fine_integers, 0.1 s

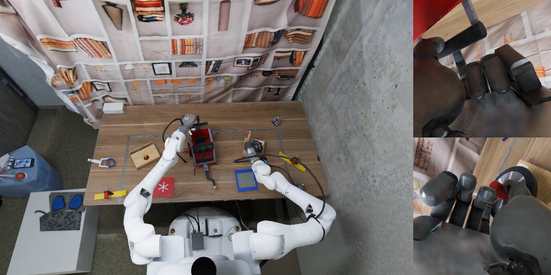R 607 -324 114, 68 -63 -37, -70 -71 -7, 19, tips -45 -145 237, -46 -176 237, -11 -127 173, 11 -126 167, 23 -134 140. L 727 21 188, 28 -23 -93, 96 13 26, 17, tips -68 151 218, -69 178 220, -32 148 128, -13 151 125, 2 166 111. Camera -94 9 1419, 51 -2 -86, -4 -100 0
60740,-32367,11373,21330,-9388,14935,1947,-4544,-14473,23709,-4561,-17580,23740,-1080,-12740,17256,1078,-12644,16652,2284,-13403,13966,72714,2083,18843,18625,20519,349,1657,-6837,15115,21820,-6896,17831,21984,-3226,14850,12757,-1296,15058,12520,203,16556,11121

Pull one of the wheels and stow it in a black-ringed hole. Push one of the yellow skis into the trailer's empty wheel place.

60686,-32380,10995,21321,-9286,15026,0,-4555,-14454,23717,-4547,-17549,23730,-1081,-12740,17253,1078,-12644,16652,2284,-13403,13966,72703,2081,18851,18625,20516,347,0,-6790,15123,21828,-6884,17805,21978,-3226,14848,12759,-1296,15058,12520,202,16560,11119
